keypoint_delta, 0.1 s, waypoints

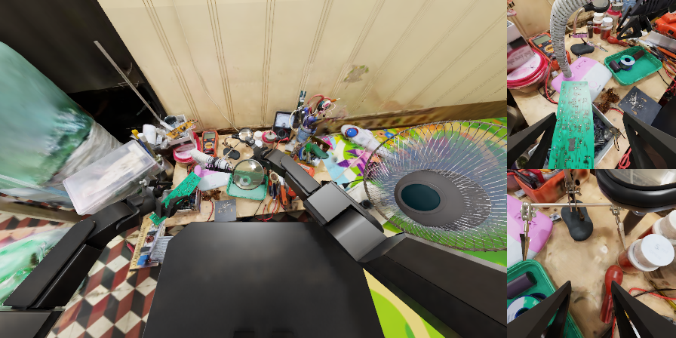R -1 571 382, -45 74 50, 70 -5 71, 49. L -286 497 192, 49 57 66, 80 0 -59, 85. Base. Camera 646, 0 87 50, 100 0 0

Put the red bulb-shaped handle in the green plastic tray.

R499516504509482551535474533 L502500500502501500494500504 B500500500
